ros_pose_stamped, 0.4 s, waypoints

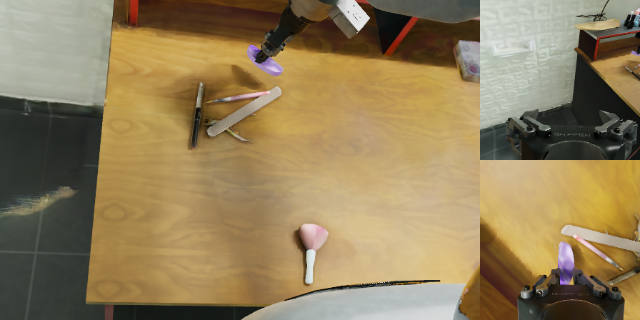R 627 -98 58, 14 15 -98, -73 68 0, 20. L 298 588 283, 72 -39 -57, -47 -88 1, 102. Camera 5 197 849, 44 -25 -86, -11 -97 22
right_pose: {position: {x: 0.6266, y: -0.0983, z: 0.0580}, orientation: {x: -0.398, y: 0.912, z: 0.040, w: 0.095}}
right_gripper: {position: 0.0203}
left_pose: {position: {x: 0.2976, y: 0.5881, z: 0.2831}, orientation: {x: 0.861, y: -0.211, z: 0.448, w: 0.118}}
left_gripper: {position: 0.1018}

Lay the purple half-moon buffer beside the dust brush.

right_pose: {position: {x: 0.5615, y: -0.0940, z: 0.0597}, orientation: {x: -0.333, y: 0.937, z: 0.034, w: 0.100}}
right_gripper: {position: 0.0102}
